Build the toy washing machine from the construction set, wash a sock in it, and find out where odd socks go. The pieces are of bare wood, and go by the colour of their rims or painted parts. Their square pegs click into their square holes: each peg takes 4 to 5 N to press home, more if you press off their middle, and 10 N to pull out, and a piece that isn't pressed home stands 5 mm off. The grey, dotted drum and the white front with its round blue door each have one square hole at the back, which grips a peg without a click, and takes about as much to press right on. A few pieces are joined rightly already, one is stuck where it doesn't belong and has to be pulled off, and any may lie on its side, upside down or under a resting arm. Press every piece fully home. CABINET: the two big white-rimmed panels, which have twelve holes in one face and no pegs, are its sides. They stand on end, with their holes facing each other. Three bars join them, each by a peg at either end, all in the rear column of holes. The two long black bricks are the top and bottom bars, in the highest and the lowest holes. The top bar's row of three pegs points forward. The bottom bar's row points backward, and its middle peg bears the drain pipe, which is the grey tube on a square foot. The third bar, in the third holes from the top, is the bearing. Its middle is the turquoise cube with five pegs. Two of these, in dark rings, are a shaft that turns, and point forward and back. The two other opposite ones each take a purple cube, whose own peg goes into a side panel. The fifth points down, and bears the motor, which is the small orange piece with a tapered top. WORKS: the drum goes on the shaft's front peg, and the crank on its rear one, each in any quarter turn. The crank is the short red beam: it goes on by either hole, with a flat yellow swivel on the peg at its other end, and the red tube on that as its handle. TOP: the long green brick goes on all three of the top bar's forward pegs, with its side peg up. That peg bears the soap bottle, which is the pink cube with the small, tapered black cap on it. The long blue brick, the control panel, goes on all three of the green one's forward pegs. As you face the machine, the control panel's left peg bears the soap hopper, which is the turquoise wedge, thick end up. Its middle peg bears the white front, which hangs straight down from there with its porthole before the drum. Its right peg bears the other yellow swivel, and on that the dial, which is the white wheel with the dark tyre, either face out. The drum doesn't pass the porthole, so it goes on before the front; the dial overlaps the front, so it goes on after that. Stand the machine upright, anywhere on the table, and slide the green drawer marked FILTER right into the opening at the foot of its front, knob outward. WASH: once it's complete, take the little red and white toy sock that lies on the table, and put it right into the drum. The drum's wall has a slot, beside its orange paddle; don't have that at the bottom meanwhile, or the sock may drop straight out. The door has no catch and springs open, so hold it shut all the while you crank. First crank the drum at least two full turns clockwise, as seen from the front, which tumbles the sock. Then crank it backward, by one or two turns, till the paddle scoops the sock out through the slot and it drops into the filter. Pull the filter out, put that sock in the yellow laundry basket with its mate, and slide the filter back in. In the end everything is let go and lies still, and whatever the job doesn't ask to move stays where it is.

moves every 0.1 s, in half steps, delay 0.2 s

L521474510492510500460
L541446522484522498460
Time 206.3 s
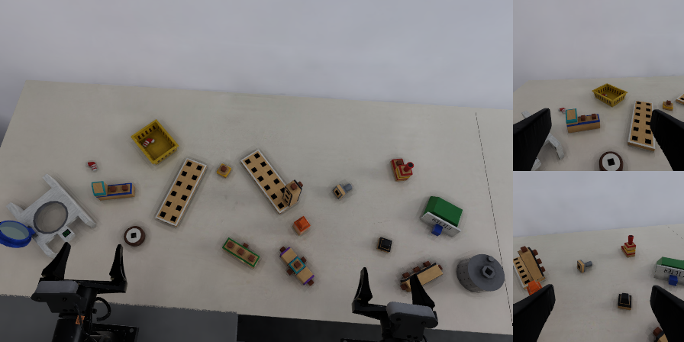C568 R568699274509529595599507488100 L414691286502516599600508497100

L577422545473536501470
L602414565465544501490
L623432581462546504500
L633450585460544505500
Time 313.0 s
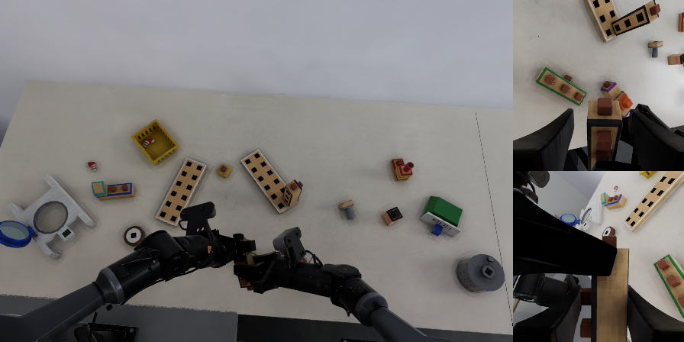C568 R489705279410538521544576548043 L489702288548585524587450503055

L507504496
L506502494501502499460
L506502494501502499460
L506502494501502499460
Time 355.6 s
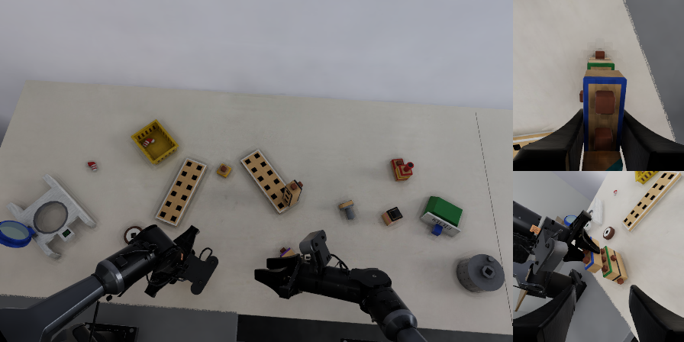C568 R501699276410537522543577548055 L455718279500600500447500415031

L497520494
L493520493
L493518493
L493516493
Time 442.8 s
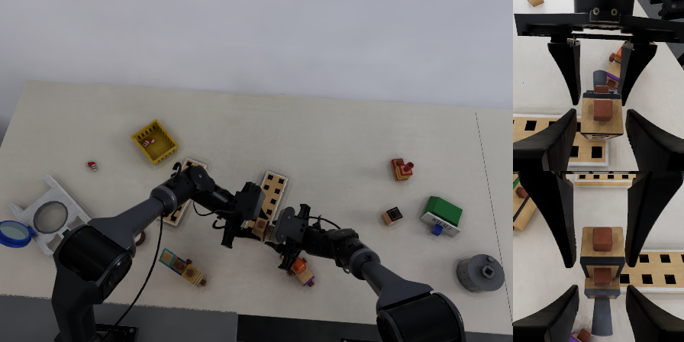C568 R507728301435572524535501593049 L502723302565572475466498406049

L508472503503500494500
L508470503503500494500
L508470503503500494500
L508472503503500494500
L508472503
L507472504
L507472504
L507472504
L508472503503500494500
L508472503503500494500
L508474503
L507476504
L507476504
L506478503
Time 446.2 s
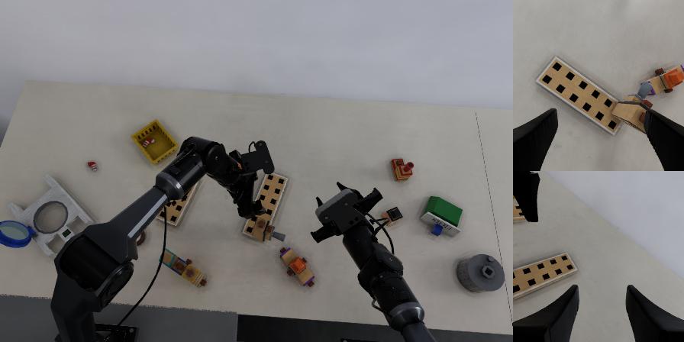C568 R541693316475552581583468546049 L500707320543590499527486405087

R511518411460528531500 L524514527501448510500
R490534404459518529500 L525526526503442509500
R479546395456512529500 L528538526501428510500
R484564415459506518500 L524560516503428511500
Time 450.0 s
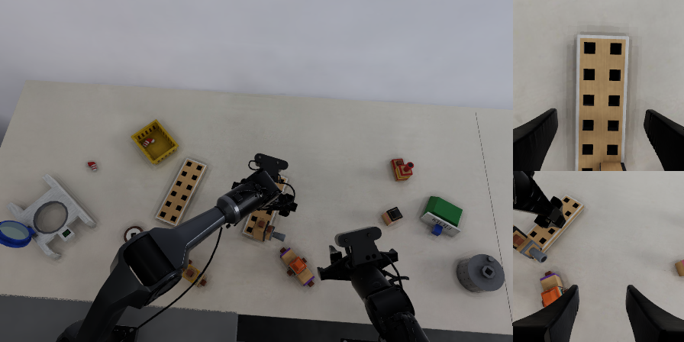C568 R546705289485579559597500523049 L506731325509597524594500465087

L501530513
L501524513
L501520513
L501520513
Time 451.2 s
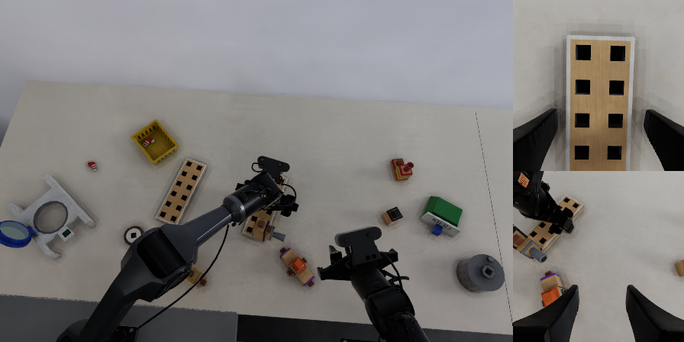C568 R546705289485579559597501523049 L507740327509597524593500465087

L497504508
L498504507
L498504507
L497504506
L497504506
L497504506
L497504506
L497504506
L497504506
L497504506
L497504506
L499504504
L499502504
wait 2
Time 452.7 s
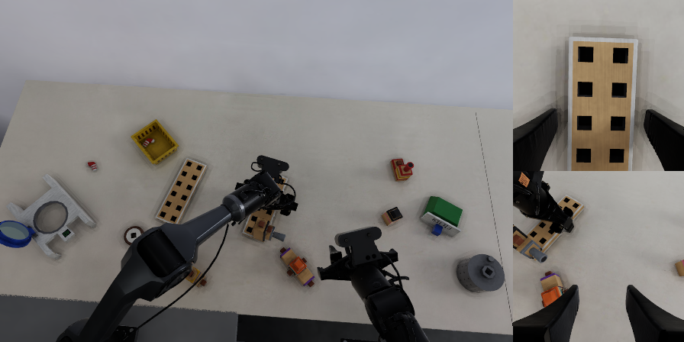C568 R546705289485579559597501523049 L507741328509597524594500465087

hold
L501500501501500499460
L501500501501500499460
L500500500500500500460
L499502499500500500460
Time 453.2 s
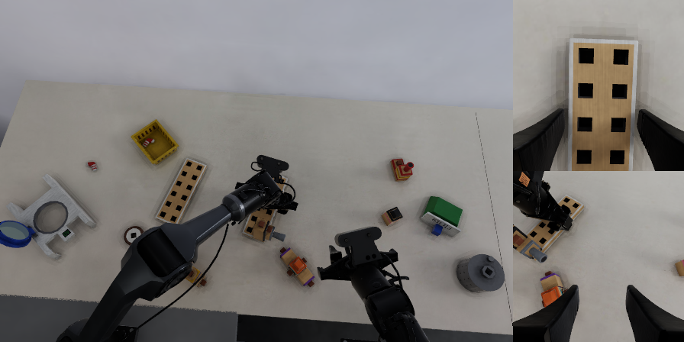C568 R546705289485579559597501523049 L507740328510596525594500465068

L499502499500500500460
L499502499500500500460
hold
hold
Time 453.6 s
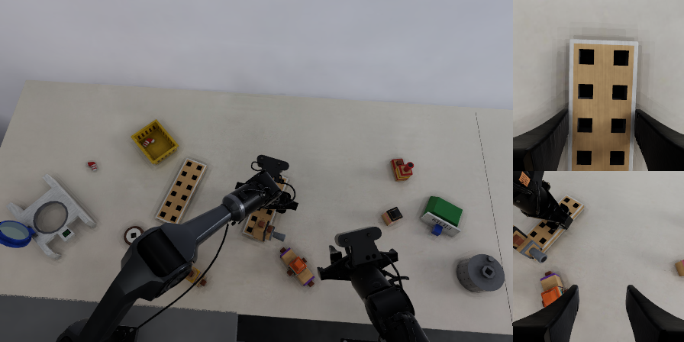C568 R546705289485579559597501523049 L507740329510596525594499465063

L499478496
L497454494499502501490
L496448490499514501490
L496444487499528501490
L500456486499540501490
L502472484497548500490
L499484479497552500490
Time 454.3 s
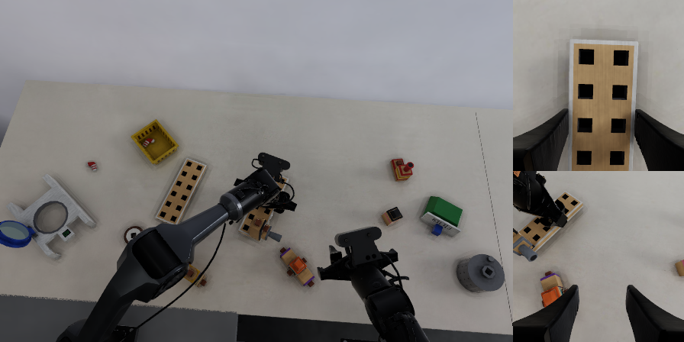C568 R546705289485579559597501523049 L506736328511597524590501456063

L499484479499556499490
L502480482501556499490
L504478485503558497490
L503478483501556499490
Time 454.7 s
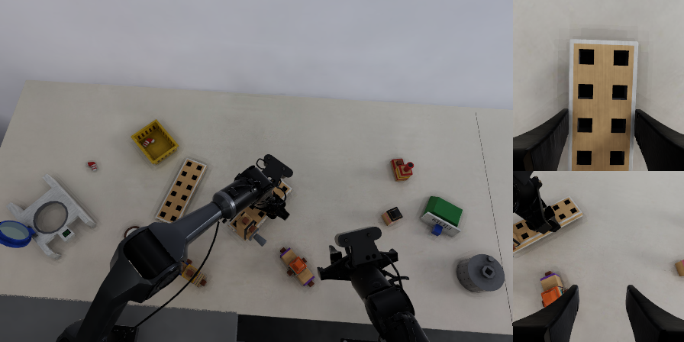C568 R546705289485579559597501523049 L505736325515597517573501432063

L502480482500556497490
L502480482500556497490
L502482482500558497490
L502482479499558499490
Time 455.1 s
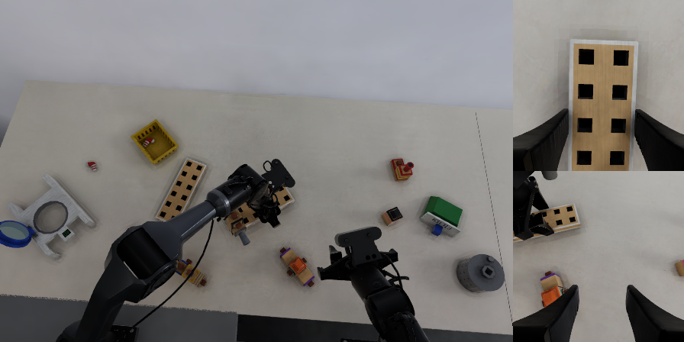C568 R546705289485579559597501523049 L504736322519597512548501412063

L500484477499558499490
L500484475497558500490
L502484476499558499490
L502484476499558499490
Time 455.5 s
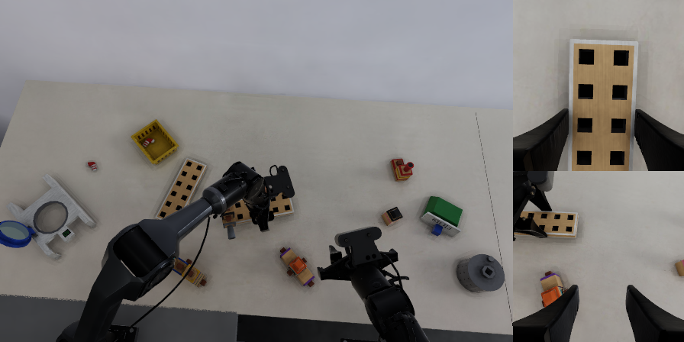C568 R546705289485579559597501523049 L504736320522597505517501402063

L503484477497558497490
L503486477497558497490
L502490476497558497490
L500492475496556499490
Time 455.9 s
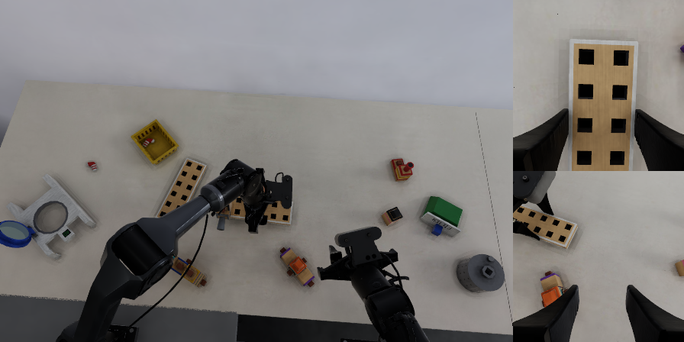C568 R546705289485579559597501523049 L504735318523597498485501401063

L500490475496552499490
L502490476496548499490
L500492477496544499490
L502512482496536499490
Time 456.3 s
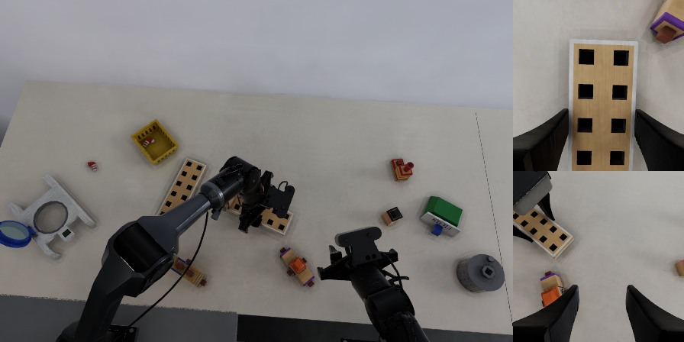C568 R546705289485579559597501523049 L503735316522597491456502410063

L502530482496528499490
L503528486493516498490
L503518489494508497490
L504508493
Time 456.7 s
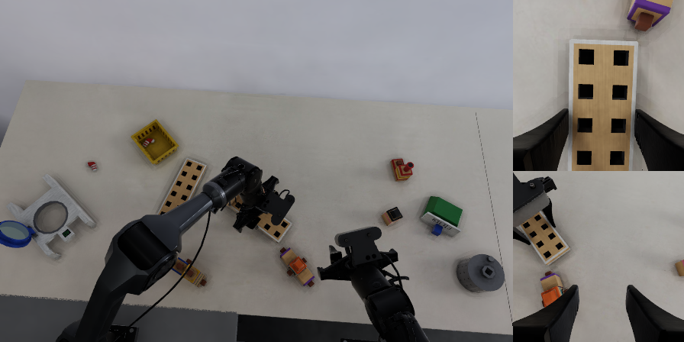C568 R546705289485579559597501523049 L502738314520597486440501420063

L506502494
L506502494
L504506493
L504506493
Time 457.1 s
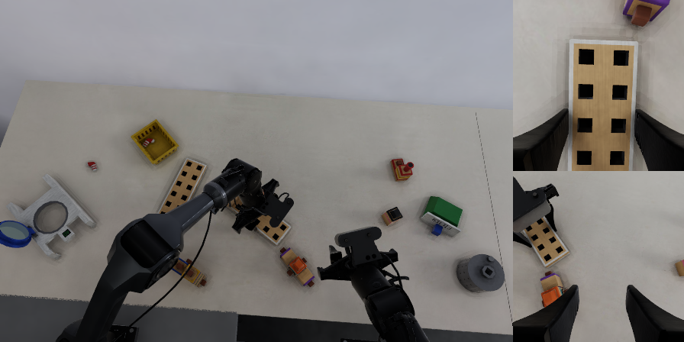C568 R546705289485579559597501523049 L502740313520597485438500422063

L504504493
L504504493497500500520
L504504493497500500520
L504504493497500500516
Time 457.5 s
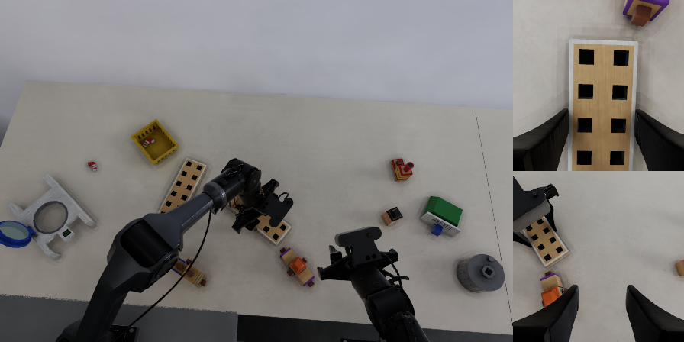C568 R546705289485579559597501523049 L502740313520597484438500422064

L503502492
L503502492
L502502493
L502500493
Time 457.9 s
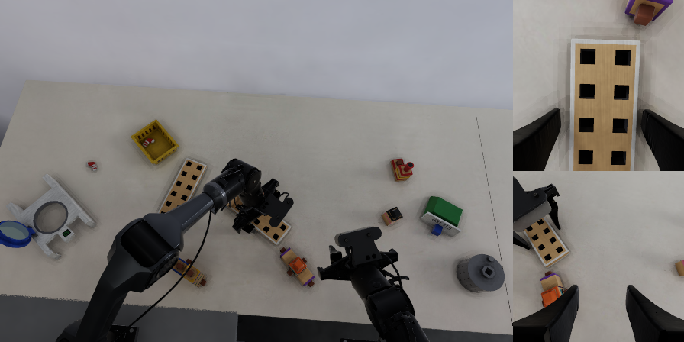C568 R546705289485579559597501523049 L502741314521597485438501422081

L503498494
L503500494
L503498494
L501498496
L503498494
L503498494
L503498494
L503498494
L503498494
L503498494
L503498494
L501498496
L501498496
L501498496
L501498496
L503498494
L503498494
L501498496
L501498496
L501498496
L501498496
L501498496
L503498494
L501498496
L501498496
R479510498493490498507 L493468501501498499500
R459520498486478494507 L484438507503496497500
R438540488475466488500 L463410522507478496500
R428558478466458483500 L443398536511460495500
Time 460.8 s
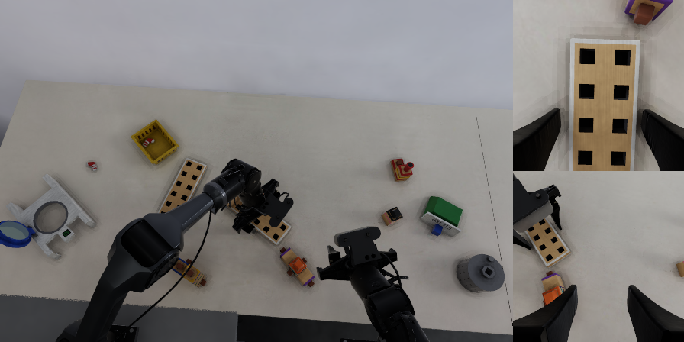C568 R545705289484580558597501526053 L502740314521597485438501422081

R427568465464454480500 L416394545511438495500
R430570459464452480500 L400394549514426492500
R440562458468456481500 L393396545516420490500
R450554460471462484500 L391398539516418488500
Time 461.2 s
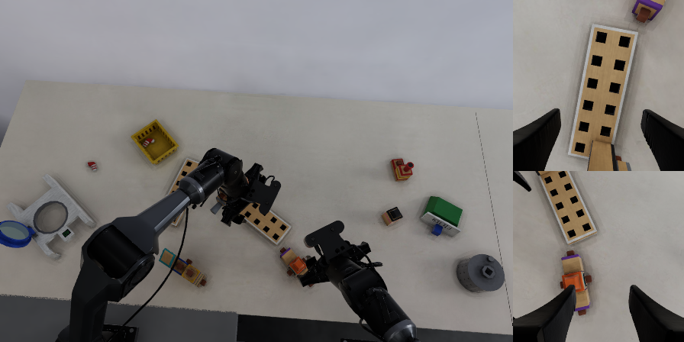C568 R533715285481591538588499547055 L493724319526597496456507410081

R471534473482476490500 L389406529516418485500
R486516486492488494500 L388412520514420483500
R496504493497494497500 L385420508514420480500
R499502496 L384426501513420479500
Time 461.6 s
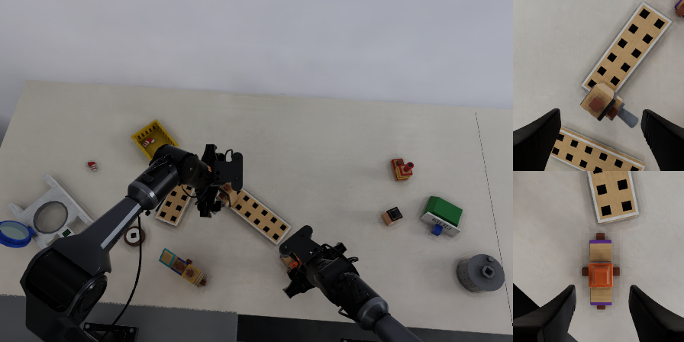C568 R526722280483596521578501562055 L475708325528594517501517401081

R500502497 L383444486512420478500
L380458474510420476500
L379478459510420476500
R501502496 L382490450509420475500
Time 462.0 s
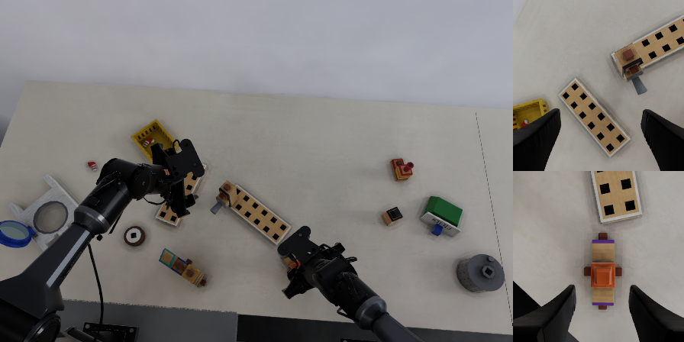C568 R526722280483596520578501563055 L456697324526590535545521413081

R501502496 L388502442509422475500
L392508435509422472500
L399518431510422470500
L405524428512424472500
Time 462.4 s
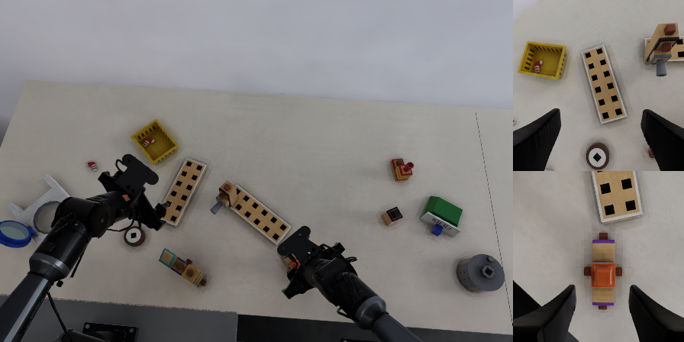C568 R526722280483596520577501563055 L437697315518586549580516442081

L422528434513434473500
L436526442513442476500
L462514467510464485500
L483502488506480492500
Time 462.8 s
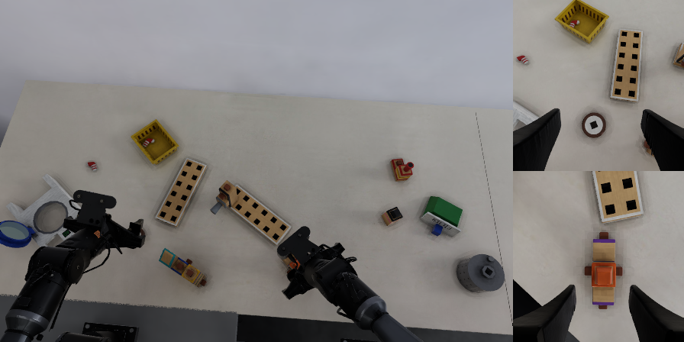C568 R526723280483597520577501564055 L422702302508581558598505480081

L493496501506494497500
L496494504
L497494503
L500494503
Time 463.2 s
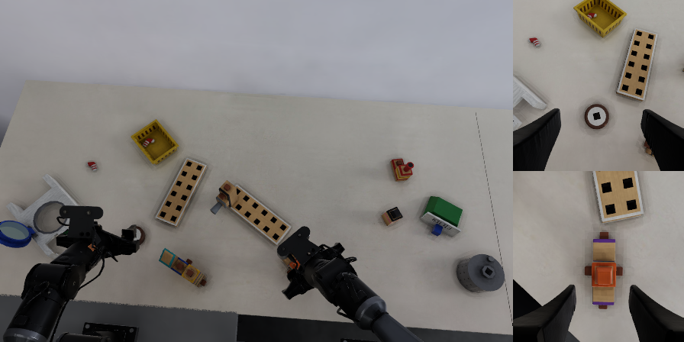C568 R526723280483597520577501564055 L419703299505580560600500492081

L501496501
L500496503
L500496503
L501496501
L501496501
L501496501
L499496501
L499496501
L501496501
L501496501
L501496501
L499496501
L499496501
L500496503
L501496501
L501496501
L501496501
L499496501
L499496501
R497520506 L501496501
R496534510 L501496501
R494538511 L501496501
R491532514 L499496501
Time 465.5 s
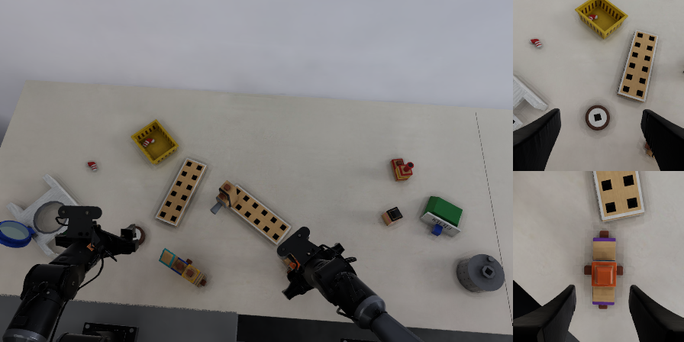C568 R526724279484597519577501564055 L418703299505579561600500492081

R491526514 L499496501
R491518511 L499496501
R493516510 L501496501
R493514510 L501496501
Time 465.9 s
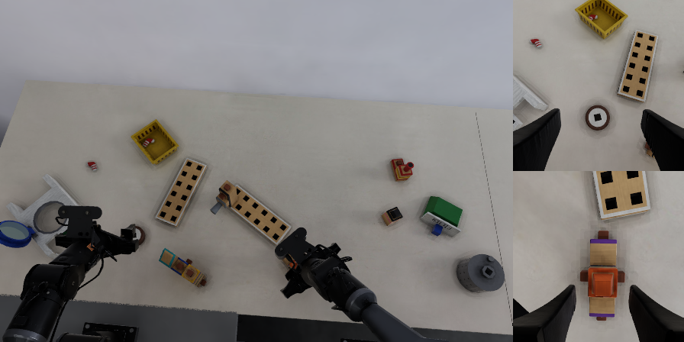C568 R525730281484597518577500564055 L418703299505579561600500492081

R491516508 L501496501
R493514507 L501496501
R493512507 L501496501
R493510507 L499496501
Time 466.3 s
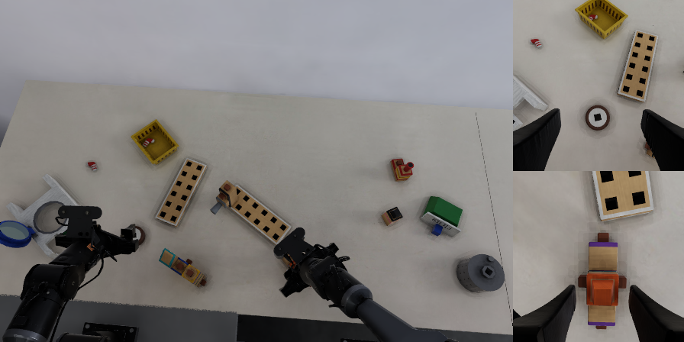C568 R525733281484597518577500564055 L418703299505579561600500492081

R493506507 L499496501
R496504507 L499496501
R497500506 L501496501
R496500504 L501496501
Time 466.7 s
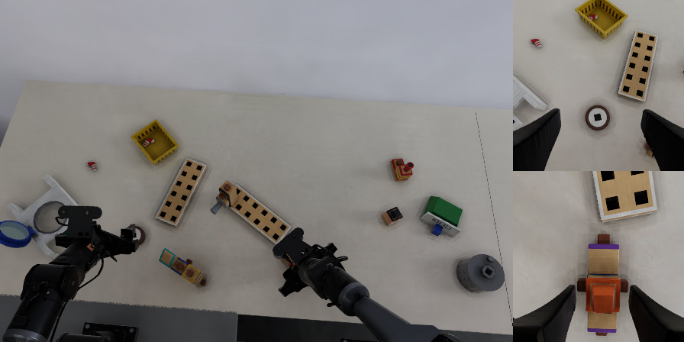C568 R524734282484597519576500564055 L418703299505579561600500492081

R496500504 L501496501
R497498506 L501496501
R497498506 L500496503
R497500506 L499496501
R497498503
R497498503
R497498506
R497498506
R497498506
R497498506
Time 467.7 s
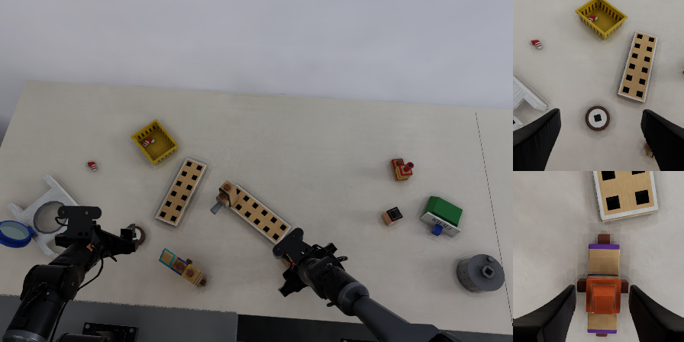C568 R524735282484597518576500565055 L418703300505579561600500492081

R496498504
R496498504
R497498506
R499498504
R497498503
R497498503
R497498503
R499498504
R499498504
R499498504
R497498503
R497498503503502503460
R497498503503502503460
R499498504501502501460
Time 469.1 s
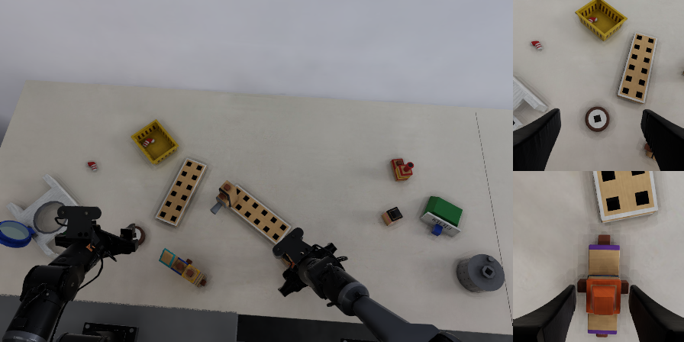C568 R524735282484597519576500565048 L418703300505579562600500492081

R499498504501502501470
R499498504501502501470
R497498506501502501470
R497498506
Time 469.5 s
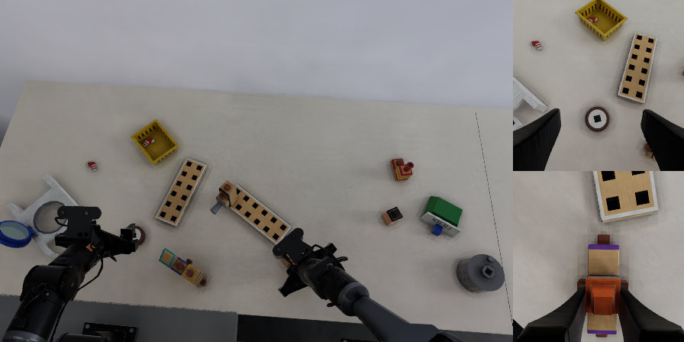C568 R524735282484597519576500564031 L418703300505579562600500492081

R499498504
R494466503500510506490 L515494504503514506475
R493436501496518510490 L532486510505528511474
R479436495488536520490 L545486509505542520486
R466448494481552529490 L552486508507552524500
R456464492475564535490 L558490502507560530500
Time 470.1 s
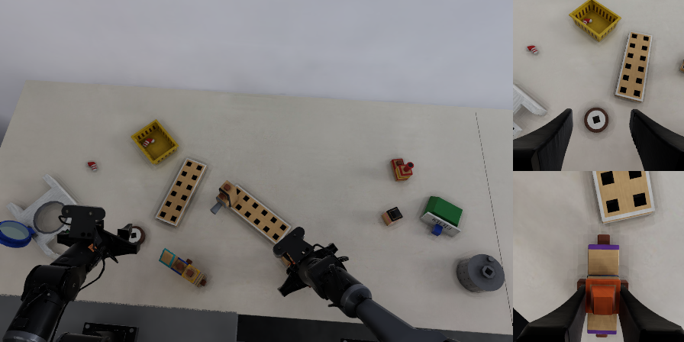C568 R524731281483597517579503561031 L421702300507578562599504484057

R449466494473570538490 L564492500505568534500
R442460495470570541490 L569492497507572535500
R441454496470570541490 L572492494506574538500
R436448498467568543490 L574496487506574538500
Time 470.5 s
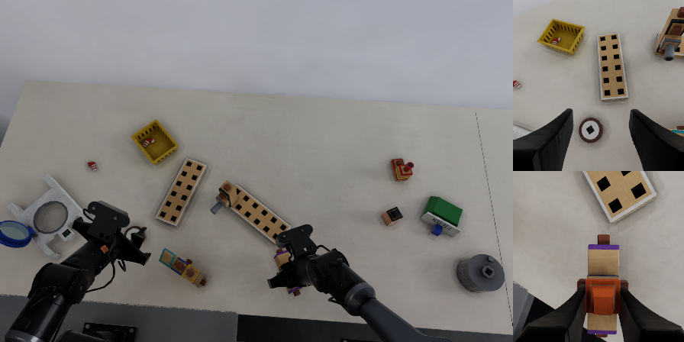C568 R517726278472595510592524530031 L430699300517577562586519453056

R434444500467566543490 L572498483506574538500
R435440505464564543490 L571500478509576538500
R435436508464562543490 L571500476512576538500
R439436509465556539490 L570500471514576537500
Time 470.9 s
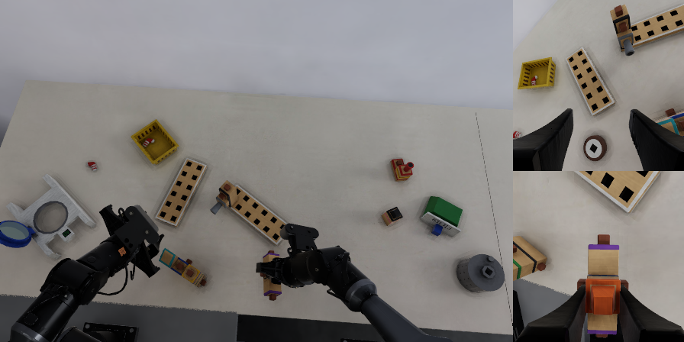C568 R508721276456589506589545489031 L443698298527577557555537425056

R443436510467550538490 L568498470515574536500
R449436513470544535490 L567498466515574536500
R453436515473540535490 L567498463518576536500
R457438516474536534490 L566500459519576534500
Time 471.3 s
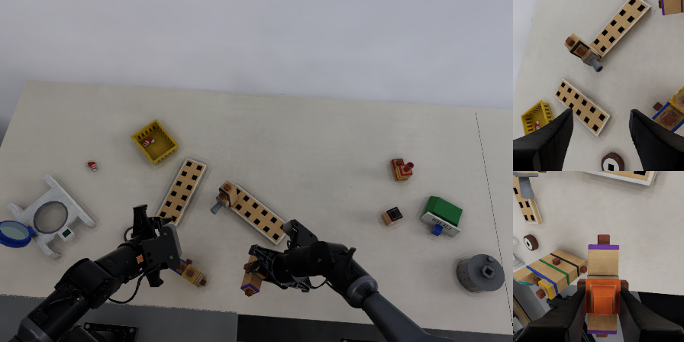C568 R499714277441581505570554455031 L454697293536578551511550414056

R462440515474532531490 L563500456521576533500
R473452512484522521490 L562500451522576531500
R484466510493512513490 L560500450522576531500
R491476508498506507490 L559500446524574530500
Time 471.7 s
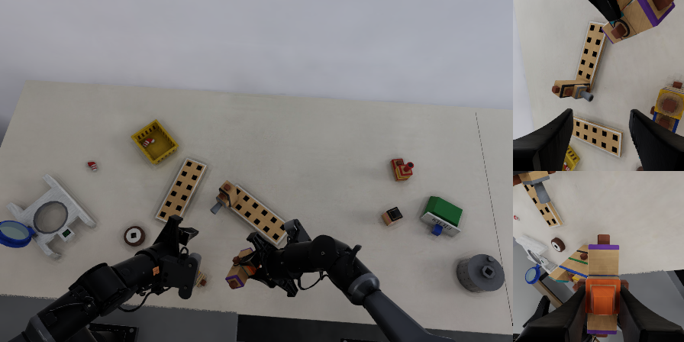C568 R492707278431572506552555435031 L465696287544579543467559426056

R496480507500502506490 L555500444525572529500
R496480507500502506490 L549502447524566524500
R496480507500502506490 L542502451522562523500
R496480507501502504490 L535502455520554520500
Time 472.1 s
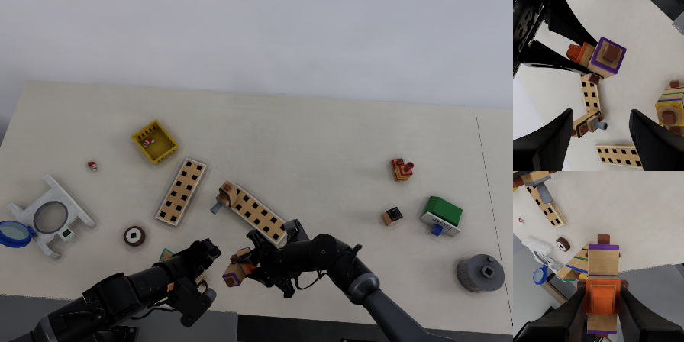C568 R492706278429571506549555432031 L475695278549580535434561456056

R494480508503502506490 L530504457518548519500
R496480507501502504490 L519506471511530514500
R496482507 L509506486504516510500
R496482507501502504490 L500506497501506507500
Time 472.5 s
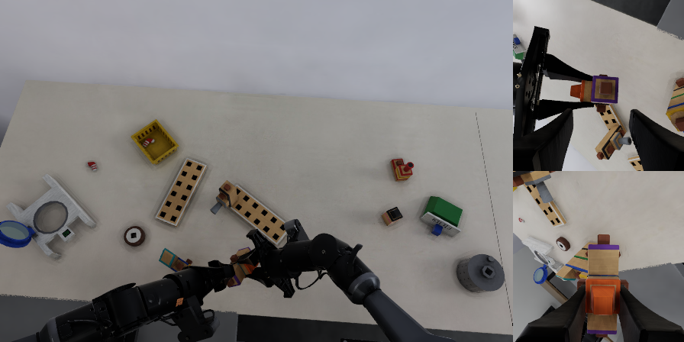C568 R491706278429570506548555432031 L481694271553580529420558484056

R496482507 L499508499500502506500
R496482507 L499508499
R496482507 L499508499497500506500
R496482507 L499508499
